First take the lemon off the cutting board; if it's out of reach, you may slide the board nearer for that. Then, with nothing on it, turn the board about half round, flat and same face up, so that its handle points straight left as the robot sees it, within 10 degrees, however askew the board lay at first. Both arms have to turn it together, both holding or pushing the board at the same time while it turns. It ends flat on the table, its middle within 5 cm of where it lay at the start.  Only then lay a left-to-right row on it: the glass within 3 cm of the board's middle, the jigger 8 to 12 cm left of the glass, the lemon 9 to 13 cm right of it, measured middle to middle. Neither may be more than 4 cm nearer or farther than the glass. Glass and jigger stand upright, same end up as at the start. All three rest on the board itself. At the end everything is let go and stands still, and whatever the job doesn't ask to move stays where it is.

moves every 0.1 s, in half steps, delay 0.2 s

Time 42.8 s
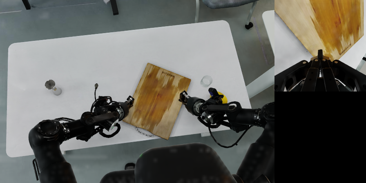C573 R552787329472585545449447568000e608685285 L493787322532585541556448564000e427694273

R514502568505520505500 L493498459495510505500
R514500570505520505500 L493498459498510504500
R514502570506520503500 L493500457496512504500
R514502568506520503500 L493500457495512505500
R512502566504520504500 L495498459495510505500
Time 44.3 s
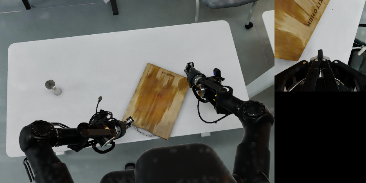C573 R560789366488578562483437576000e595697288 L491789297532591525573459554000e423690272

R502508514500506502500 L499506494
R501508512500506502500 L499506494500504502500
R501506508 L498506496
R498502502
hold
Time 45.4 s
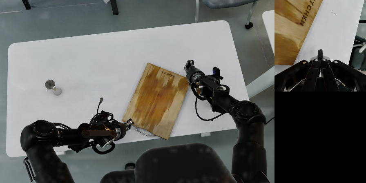C573 R561792369489577563487437576000e590701288 L490791296532592524575460553000e424691272

R496534496 L498534500
R497520494 L504520504
R493508489 L505506509
R500502486498500498500 L502500514500496500500
R506500485496500498500 L498498518
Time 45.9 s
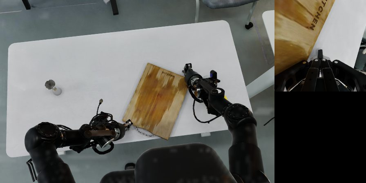C573 R559798367489578562487437577000e587705287 L490798296531592523575461554000e425695272

R519498478492500499500 L489498525502490500500
R527498475488500499500 L480498532502484500500
R536500464482502496500 L473500543500478500500
R537500456480502496500 L467498555500476500500
R536500450482500498500 L471498559502476500500
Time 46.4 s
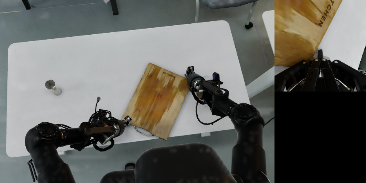C573 R565799361491583555486445582000e593701286 L486798302529592526569461561000e425695271

R536500448482498498500 L473498559502474500500
R533498443486494496500 L477498560500474500500
R527496445490490497500 L479498560500474500500
R521498442490488499500 L485498563502474500500
R517500440490486499500 L489498563502474500500
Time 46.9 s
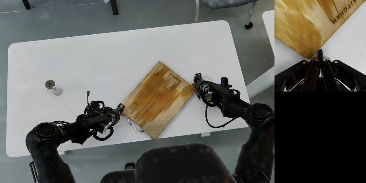C573 R573799347492590543482457588000e603695284 L479798317522592532553462575000e426696272

R513500439496486500500 L495498564504476496500
R509500437498486500500 L499498564507476495500
R504502434498484500500 L503498563509476495500
R499502436498482500500 L507498563509478495500
R495500437500484500500 L513500562515484494500
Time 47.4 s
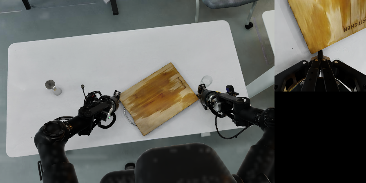C573 R576798332488592538471460587000e612690280 L476798333515590540535457583000e432700273

R495500439500484502500 L517498562521488492500
R491502441498484502500 L522500555523492491500
R489502442498484500500 L524500555525492491500
R485500452500486500500e514500484 L523502543521494492500
R487500460500488502500e512502485 L524502533517496494500
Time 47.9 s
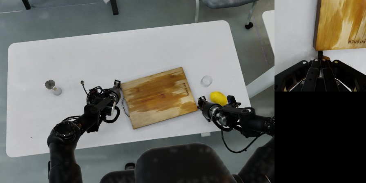C573 R575798318483592536458460582000e617688276 L478797350515580558522440577000e440705272

R491502473498492502500 L520502520513498495500
R492500483498494502500 L517500510506500497500
R495496493 L510490503
R496492496 L504478500
R498484500 L501454494500506500500
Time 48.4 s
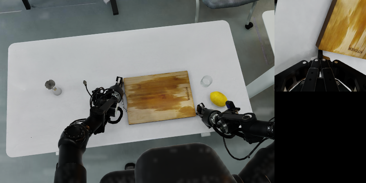C573 R573798312480592534453461579000e619687274 L481797354515574565519433572000e444708272

R500476502 L495438487498512502500
R502468504502496500500 L500448470495518505500
R504462502502494498500 L507466455493520507500
R494462497502490498500 L523486442491522505500
R485464494502488500500 L525492443493520505500
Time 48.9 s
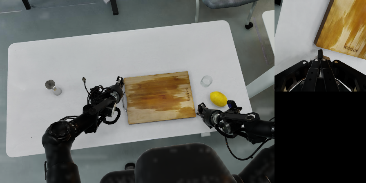C573 R573792311479592533451461578000e620684273 L484787347522577560529436571000e434701273

R475476489500488500500 L527498441493520507500
R469486486500488500500 L529498439493522507500
R463494486500488500500 L529498441493522505500
R462498483500488500500 L527498441491522505500
R462500483500486500500 L527498439491522507500
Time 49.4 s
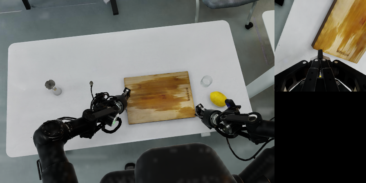C573 R568787308476592532444461573000e621680274 L492787331528582550546443568000e430697274

R462500483500486502500 L529498439493522505500
R462500483500486502500 L531498439493522505500
R462500483500488500500 L529500439493522507500
R462502483500488500500 L531498439493522505500
R462502483502486500500 L533498439491522505500
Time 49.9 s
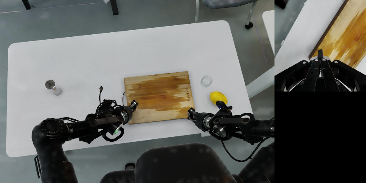C573 R559788304473592529436461566000e618682276 L499787315532587537562451561000e431694275

R477500489500492500500 L520498466496512504500
R479500491500494500500 L520496470498512502500
R479502493500492500500 L516500466496512504500
R477502489500492500500 L519500462496514504500
R487502494e498510500 L515498478498508502500
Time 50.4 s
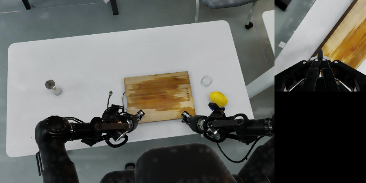C573 R552788301470592526431460561000e615684279 L504788303533590528571456555000e433693277

R488504497500494500500e498512498 L510502483498506502500
R491508495 L508506485498508502500
R495510495500496500500 L508508485498508502500
R494508497 L507506489498506502500
R494508497500496500500 L507506489498506502500
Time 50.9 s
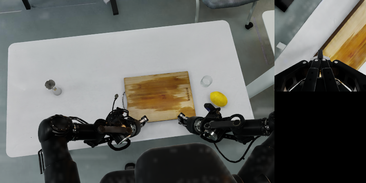C573 R549789300470592525429460558000e614686279 L507789298534591524576459550000e435693278

R494506497 L505506491
R494506497 L505506491500504502500
R496506500502498500500 L503506492e513492508
R498504500 L502502496e511490507
L502498504
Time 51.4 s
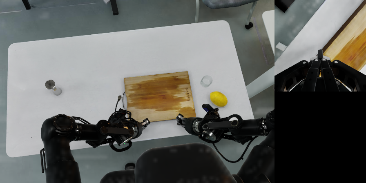C573 R548791299469592525428460557000e613688280 L509791295534592521578460548000e437693278

hold
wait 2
R498518502500498500500 L496516504
R496534502 L493532505
R496538500 L494538499
R498534498 L498534498
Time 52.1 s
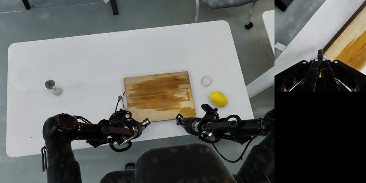C573 R548794300469592525427460556000e612689280 L508794296533592522578460548000e439693279

R499518506 L500520504
R499506512 L501506512
R497500522 L500500520498498500500
R497498528 L499500524498494500500
R498498538500506500500 L500500534500488500500
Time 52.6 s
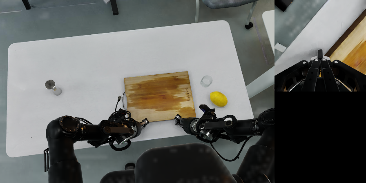C573 R547799301469592524427460556000e609693281 L508798298533592521578461548000e440696278

R498498548500512500500 L501498544502482500500
R497496562502516500500 L502498555502478500500
R498496566502520500500 L501500559500476500500
R498496570502520500500 L501502563502476498500
R498496570502520500500 L501502561502478496500
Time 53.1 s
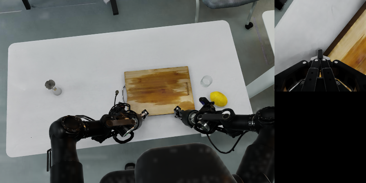C573 R547799313472592527434461564000e606694283 L507798310529592526569461560000e443698278

R496494570502520500500 L501500561507482493500
R496496570502522500500 L501500563509484491500
R496496568502522500500 L499502558509484491500
R496496566502522500500 L499502556511484491500
R495496556502518500500 L501502546511490491500
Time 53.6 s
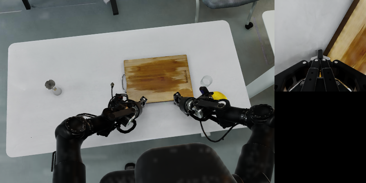C573 R547799329478592532447461575000e601696285 L507797326530588537556453568000e446701277

R496494548502514500500 L502502538511494489500
R496494532502510502500 L501502524509496493500e498522486
R497494522502506502500 L498502514506496497500e495518487
R497494510 L498492500
R498490504 L499482494
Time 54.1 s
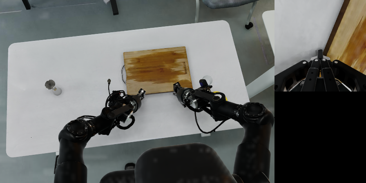C573 R547799338481592535456460581000e597698287 L507797335533582546549443566000e447704275

R498478500 L495458491499494494540
R500470496 L487442488499486488540
R505462495502506504500 L465446492500478484540
R507458493501512508500 L446458494500472482540
R515460492501516512540 L430476494498470482540
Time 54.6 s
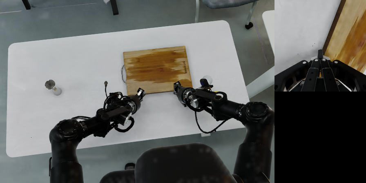C573 R547794337481591536459459581000e600695286 L505787333535579550538439570041e438702273

R521462488500518514540 L428486494498472480533
R534474484499518512540 L424490495498470480517
R536480484499518512540 L424492495496470479506
R540486485501518512540 L424492495496472479500
R542490485500518514532 L424490495498472482500
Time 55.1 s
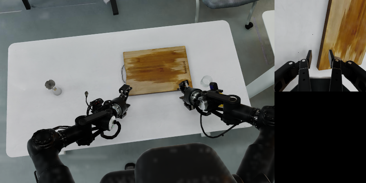C573 R553786334477589539476456586055e610691281 L489781333535573558507436576086e422702264

R544494483498518514516 L424490495498470482500
R544494485499518512506 L426490493498470480500
R542492485499518512500 L426492493498470480500
R540492485499520512500 L426492493498472480500
R542492485499520512500 L426490495498472480500
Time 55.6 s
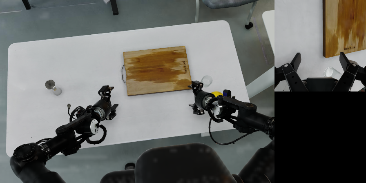C573 R562783331473586543496454589086e619689272 L471778332532567567475438575086e411703253

R540492483500518514500 L424490495498470482500
R542492483501518512500 L426490493498470482500
R544494483499518512500 L428490494498472480500
R542492485499518512500 L426490493498472480500
R544492485499518512500 L424490495498472482500
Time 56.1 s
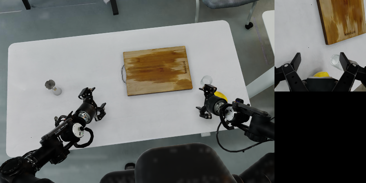C573 R571781328471583547514455588086e625687265 L455775332527563573449445566086e405701243

R542492485501518512500 L426490495498472482500
R542492485501518512500 L426488495498470482500
R542492483498518514500 L426490493498470482500
R542492485499518512500 L428490494498472480500
R546492487499518510500 L428490494498472480500
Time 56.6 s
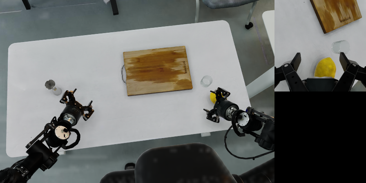C573 R582779324468579552535459584086e630682257 L435771331518559579422460548086e400698234

R544492485501518512500 L426488495498472482500
R544492487501518512500 L428488496498472482500e493494471
R544494485499518512500 L428488496498472482500e495496473
R546492487499520512500 L428492492498472482500
R546492485499520510500 L430490494498472482500
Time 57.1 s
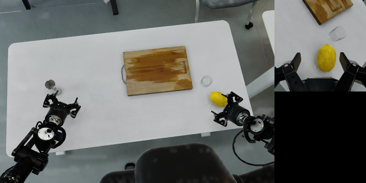C573 R592777321468576557552464577086e632678252 L417768331508558581407476526086e398696228

R529496491499510506500 L456494495499484490500
R525502495501508506500 L462496498501486492500
R523504497501510508500 L460496499499484488500
R525508495499512506500 L458496501499484488500
R514506498500506504500 L472498499499490494500
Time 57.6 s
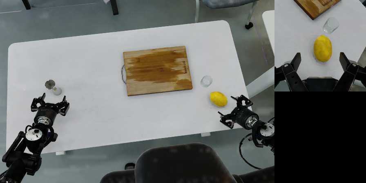C573 R600776319469573561564469570086e633676249 L405766330501557582401489509086e398695225

R506508501500506504500 L481506504499490494500
R502512504500506504500 L487512509501490494500
R499512506500506504500 L491512511501492494500
R499510506500504504500 L493510511501492494500
R499508506500504504500 L493506511501494494500
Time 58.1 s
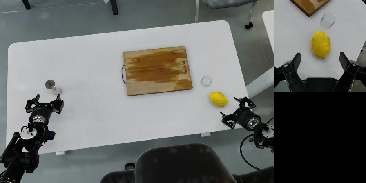C573 R602779319470573562569471566086e633678249 L400768331497558581400495500086e398696226

R498508504500504504500 L495508509501494494500
R498508504502504504500 L493508509501492494500
R500504504 L495506507500494496500
L497502506
hold
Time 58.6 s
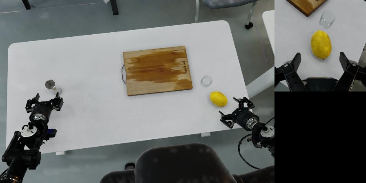C573 R602781320470572563572473564086e632681250 L398770333495558581400499494086e400699227

hold
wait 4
R497512508 L501502510
R494522515 L500504518
R486538531 L500512534
R483548540 L501522546
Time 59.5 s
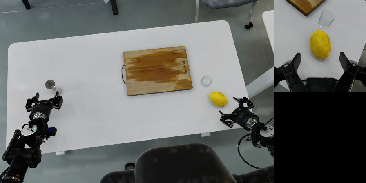C573 R602783321471572563572473564086e631684251 L398770335495558581400499494086e401701230

R479550546 L502526553
R476548548 L504530551
R479536538 L504522537
R483524526 L505514525
R492510513500500500466 L501506512500502500460
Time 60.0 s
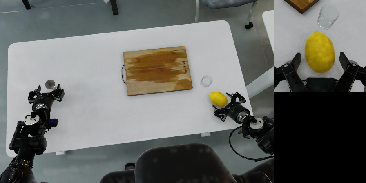C573 R598795331471572563572473564086e626695256 L397777346495558581400499494086e406705239

R495502507500500500466 L502502504500502500460
R500498504500500500476 L500500500500500500460
R498498502500500500490 L500500500500500502478
R498498502500500500490 L500500500500500502488
R500498502500500500490 L500502498500500500489
